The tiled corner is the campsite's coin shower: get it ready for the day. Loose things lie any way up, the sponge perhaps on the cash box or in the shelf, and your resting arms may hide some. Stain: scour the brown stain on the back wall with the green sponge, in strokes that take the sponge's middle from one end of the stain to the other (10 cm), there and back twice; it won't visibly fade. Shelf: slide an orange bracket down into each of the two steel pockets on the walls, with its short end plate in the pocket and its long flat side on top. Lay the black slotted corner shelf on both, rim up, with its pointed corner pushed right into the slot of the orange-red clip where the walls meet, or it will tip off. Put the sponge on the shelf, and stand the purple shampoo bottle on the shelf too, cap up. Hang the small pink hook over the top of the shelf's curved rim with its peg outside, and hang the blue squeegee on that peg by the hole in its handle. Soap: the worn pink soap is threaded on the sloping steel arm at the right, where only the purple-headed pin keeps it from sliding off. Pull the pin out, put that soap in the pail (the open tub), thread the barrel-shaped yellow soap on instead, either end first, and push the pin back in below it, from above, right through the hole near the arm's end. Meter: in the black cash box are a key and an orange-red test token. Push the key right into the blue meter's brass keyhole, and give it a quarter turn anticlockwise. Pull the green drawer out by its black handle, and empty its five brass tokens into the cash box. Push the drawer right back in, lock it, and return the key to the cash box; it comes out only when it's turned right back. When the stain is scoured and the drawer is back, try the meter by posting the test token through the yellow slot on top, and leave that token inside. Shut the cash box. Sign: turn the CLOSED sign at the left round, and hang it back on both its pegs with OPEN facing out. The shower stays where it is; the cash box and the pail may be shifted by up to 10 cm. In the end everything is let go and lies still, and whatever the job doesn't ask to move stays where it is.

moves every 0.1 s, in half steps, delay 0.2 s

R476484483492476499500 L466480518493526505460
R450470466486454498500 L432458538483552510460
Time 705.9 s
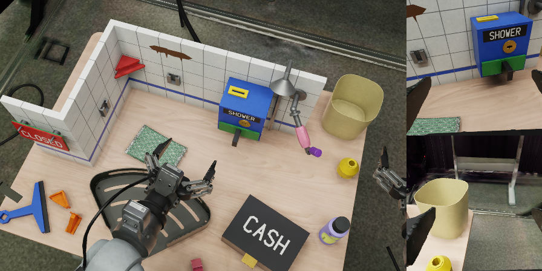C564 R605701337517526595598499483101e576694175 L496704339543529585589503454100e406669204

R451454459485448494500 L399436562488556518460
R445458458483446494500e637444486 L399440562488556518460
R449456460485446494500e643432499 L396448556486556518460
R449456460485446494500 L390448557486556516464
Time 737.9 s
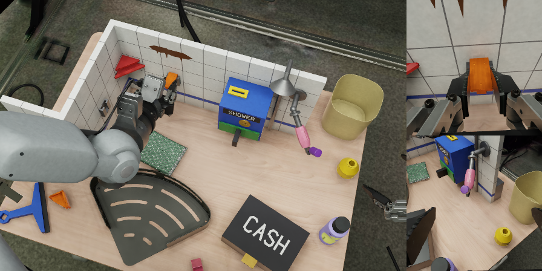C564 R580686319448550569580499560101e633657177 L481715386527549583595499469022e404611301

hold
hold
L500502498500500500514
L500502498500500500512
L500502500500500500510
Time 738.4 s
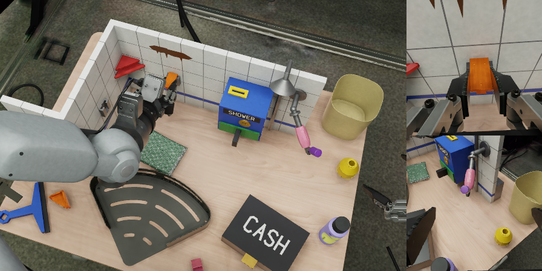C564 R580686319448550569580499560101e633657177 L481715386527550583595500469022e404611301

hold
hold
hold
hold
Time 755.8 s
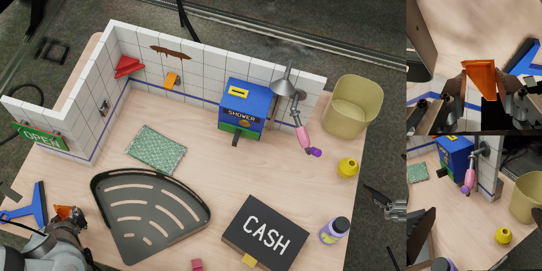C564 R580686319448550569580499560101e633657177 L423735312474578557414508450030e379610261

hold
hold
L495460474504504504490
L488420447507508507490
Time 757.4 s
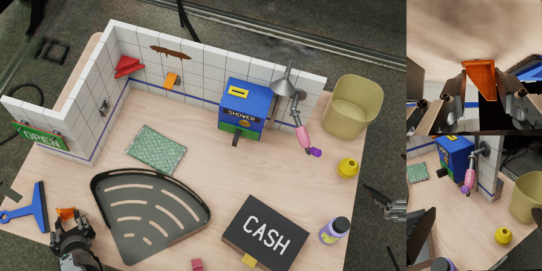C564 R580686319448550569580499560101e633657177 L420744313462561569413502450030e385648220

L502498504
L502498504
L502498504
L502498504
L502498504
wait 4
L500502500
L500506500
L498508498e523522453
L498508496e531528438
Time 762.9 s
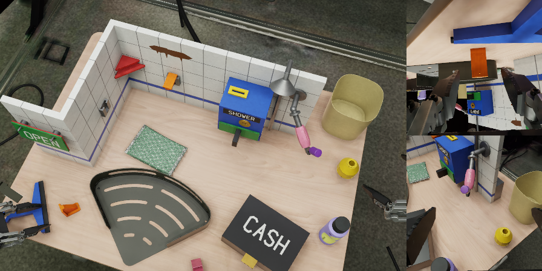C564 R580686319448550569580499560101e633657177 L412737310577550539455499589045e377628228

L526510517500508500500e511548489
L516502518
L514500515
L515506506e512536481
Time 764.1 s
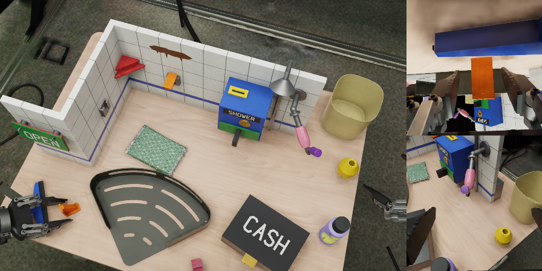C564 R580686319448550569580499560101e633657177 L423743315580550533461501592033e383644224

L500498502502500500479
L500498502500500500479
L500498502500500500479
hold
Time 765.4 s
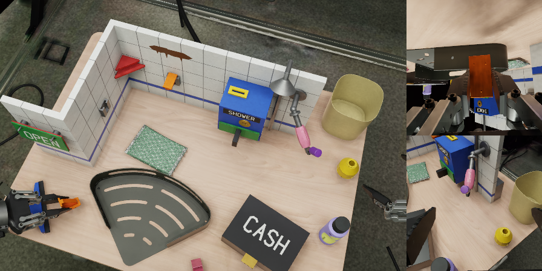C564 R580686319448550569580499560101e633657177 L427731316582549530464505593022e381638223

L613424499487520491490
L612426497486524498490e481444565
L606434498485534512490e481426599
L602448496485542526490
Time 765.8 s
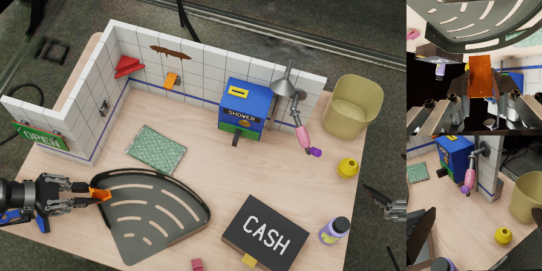C564 R580686319448550569580499560101e633657177 L448716316587547515475517595022e379631229

L577464501490546535490
L552480500493548541490
L530492513497542547490
L519496522504540548490
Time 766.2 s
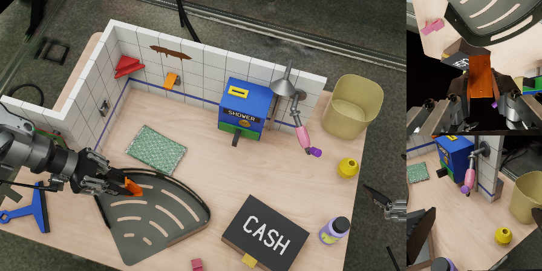C564 R580686319448550569580499560101e633657177 L465708316575565485499525597022e378617253

L504496538508536551490
L494494553512532553490
L482492571518526552490e567450595
L473494582522522554490e574450586
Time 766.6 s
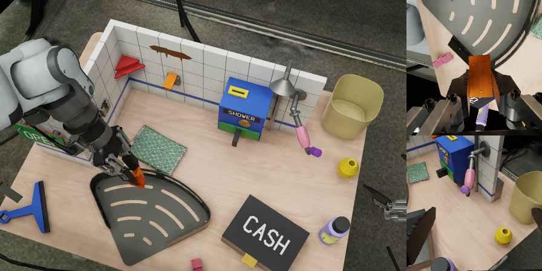C564 R580686319448550569580499560101e633657177 L467708322539587471515525596022e388603279

L468494590526518553490
L461494597528518553490
L456494604530514551490
L452494606532512553490e618432563
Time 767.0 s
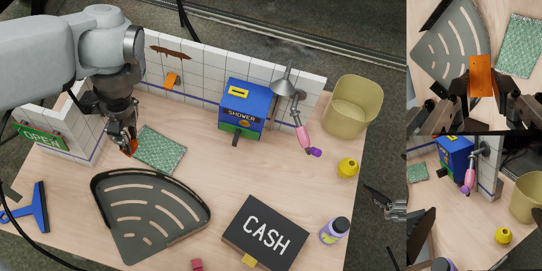C564 R580686319448550569580499560101e633657177 L461707340498599484522516596022e404592297

L450496605532514553490e634436559
L444492605533514555490
L463496561518506532490
L487504514503502510490e527496509
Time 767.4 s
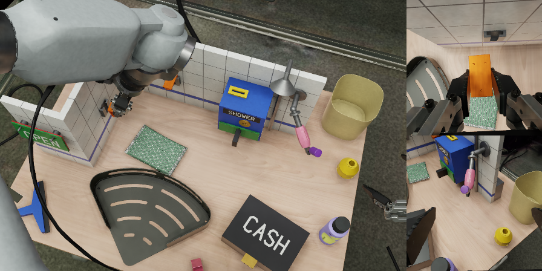C564 R580686319448550569580499560101e633657177 L451705362461591510529502596022e426581309

L494502501
hold
hold
hold
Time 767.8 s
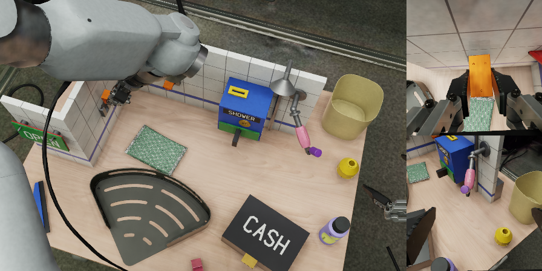C564 R580686319448550569580499560101e633657177 L448705367452587515531500595022e434580313

L494502503
L488504503500502500490
L488504503
L488506501e526478499
L490510503e536474502
L487506506
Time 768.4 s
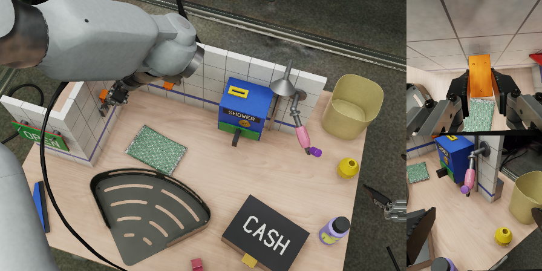C564 R580686319448550569580499560101e633657177 L447707367453587515531500595022e434579313

L490512503
L496510500
L498512498e537484504
L500514500e545480503
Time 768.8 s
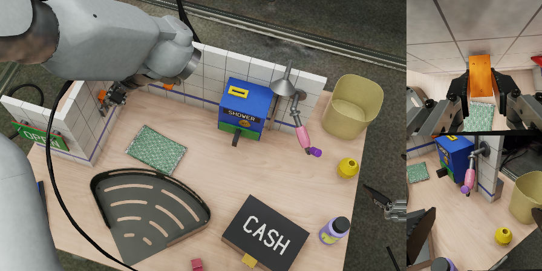C564 R580686319448550569580499560101e633657177 L446708368453587516532500595022e439577313

L493502505
L492506503
L498512500
L498512498e527494503
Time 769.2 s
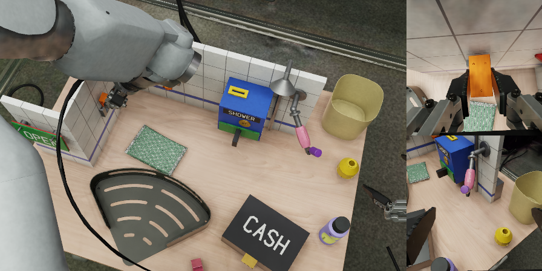C564 R580686319448550569580499560101e633657177 L446710368453587516532500595022e444575314

L500516498e535492504
L500500500500500500490
L500500500
hold
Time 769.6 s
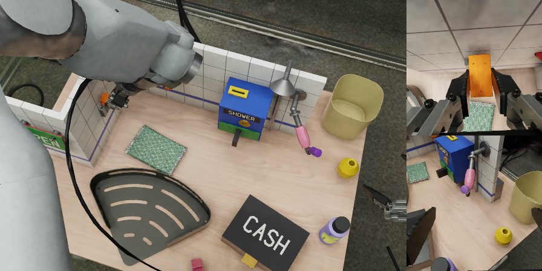C564 R580686319448550569580499560101e633657177 L446711368453587516531499595022e448574314

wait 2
L500504500
L500508500
L500510500
L500512498e532494502
L500500500
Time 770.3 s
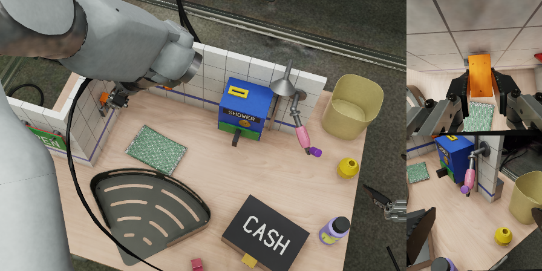C564 R580686319448550569580499560101e633657177 L446711368453587516530499595022e449574314

L500500500500500500490
hold
hold
hold
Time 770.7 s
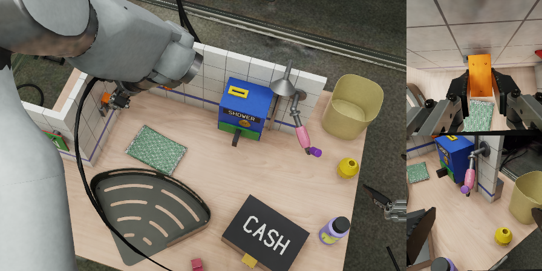C564 R580686319448550569580499560101e633657177 L447713368453587516530499595022e452573314

hold
L498490498
L496478498500502502490
L494472497e522470485
L493472495498504502490e530466484
L494480501
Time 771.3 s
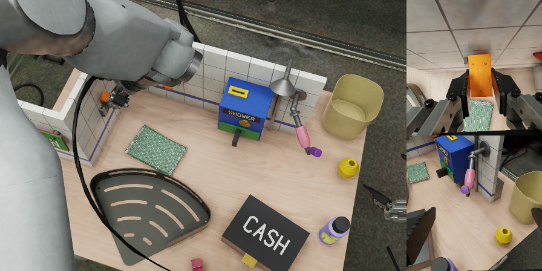C564 R580686319448550569580499560101e633657177 L447710368454587516530499595022e453571313

L496492500
L496498498
L496498498
L496498498
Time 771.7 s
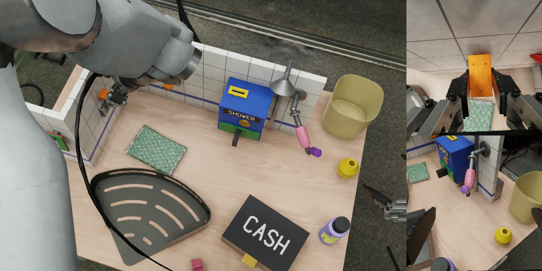C564 R580686319448550569580499560101e633657177 L446708368453587516532500595022e456568312

L496498500
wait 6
L498504498
L498510498
L498510500
L498514500e523504505
L498516502e527506505
L498510502
L498510502
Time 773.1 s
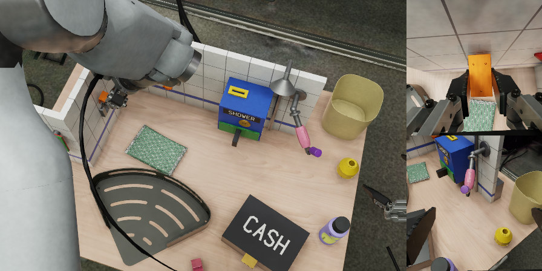C564 R580686319448550569580499560101e633657177 L446710367453587516532500595022e458568312

L498514502
L498512502
L500500500
L500500500
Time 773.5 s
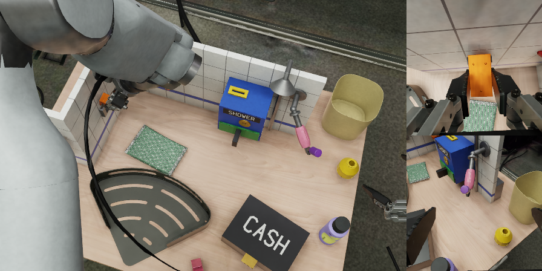C564 R580686319448550569580499560101e633657177 L446711367453587516532500595022e460569313

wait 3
L500504502
L500506502
L500510500
L500510502
L500510502
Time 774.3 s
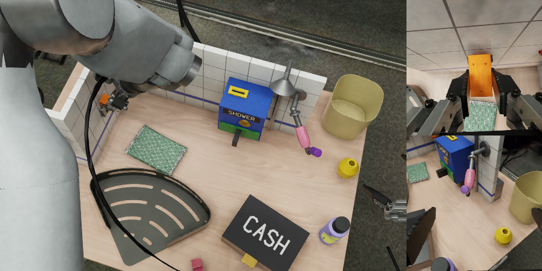C564 R580686319448550569580499560101e633657177 L446712367453587516532500595022e460570313

L500512502e515506504
L500500500
L500500500
hold
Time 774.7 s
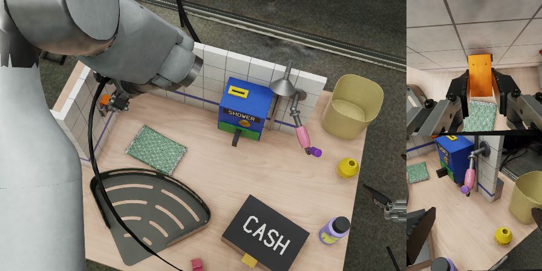C564 R580686319448550569580499560101e633657177 L446713367453587516531500595022e461570314

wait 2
L498490502
L496478504
L495472505
L495470509
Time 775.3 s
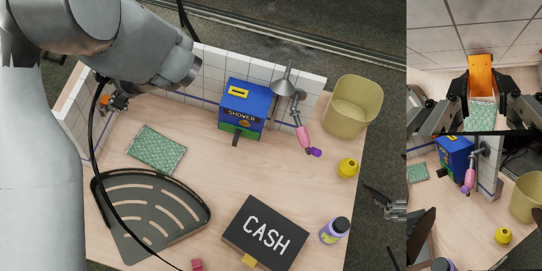C564 R580686319448550569580499560101e633657177 L446712367453587516532500595022e461569313

L495480507
L497490506
L496496504
L496496504
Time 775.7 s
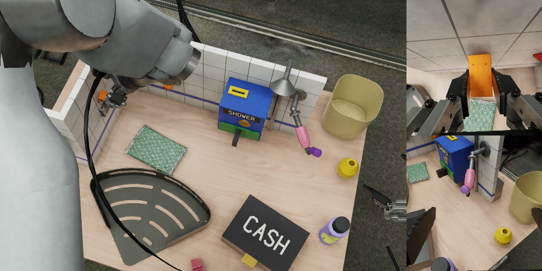C564 R580686319448550569580499560101e633657177 L446708367454587515532500595022e461566311

L496496504
L496496504
L496496504
L496496504
L495502505
L495508505
L496506504
L496508504
L496512504
L495510505
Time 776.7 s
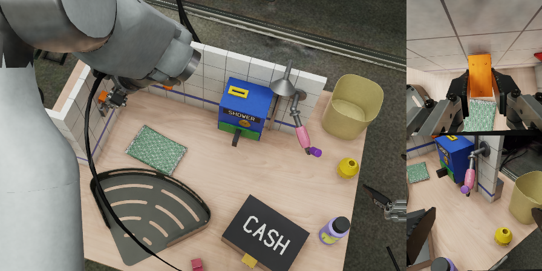C564 R580686319448550569580499560101e633657177 L446709367453587516532500595022e461567312

L495510505
L496514504
L494512503
L494510503
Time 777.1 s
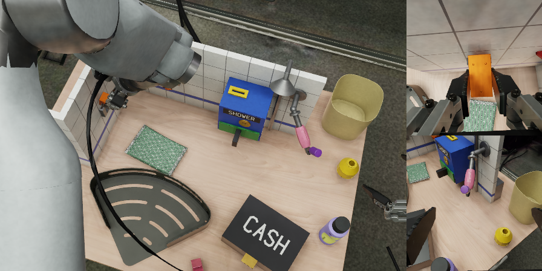C564 R580686319448550569580499560101e633657177 L446711367453587516532500595022e461569313

L494512503
L494510503
L500500500
hold
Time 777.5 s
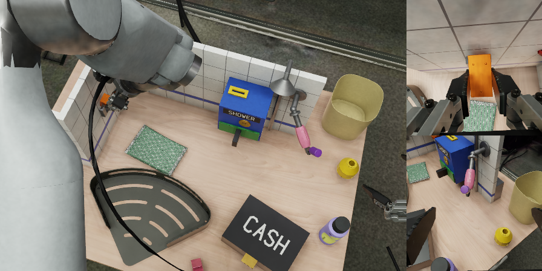C564 R580686319448550569580499560101e633657177 L446712368453587516532500595022e462570313

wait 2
L500504500
L500506500
L500508500
L500512500
L498514500
L500500500
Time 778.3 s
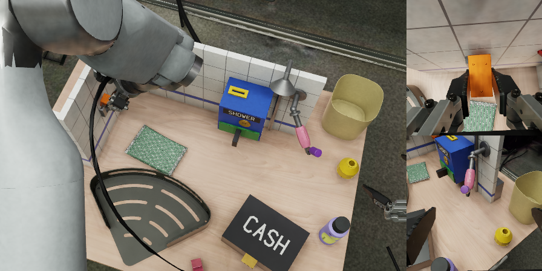C564 R580686319448550569580499560101e633657177 L446713368453587516532500595022e462570314

L500500500
hold
hold
L498490500
